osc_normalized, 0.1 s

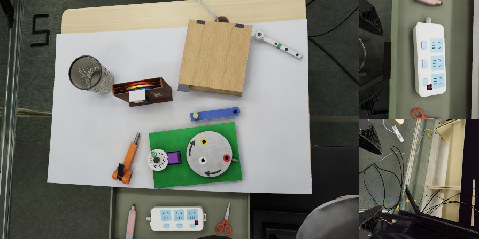R 486 -335 195, 79 22 -57, 27 -96 0, 92. L -181 371 -53, 42 0 -91, 1 -100 0, 90. Camera 147 216 865, 10 17 -98, 3 -99 -17

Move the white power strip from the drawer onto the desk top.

[0.000, 0.000, 0.000, 0.000, 0.000, 0.000, -1.00, 0.003, -0.001, 0.001, 0.000, 0.000, 0.000, -0.95]
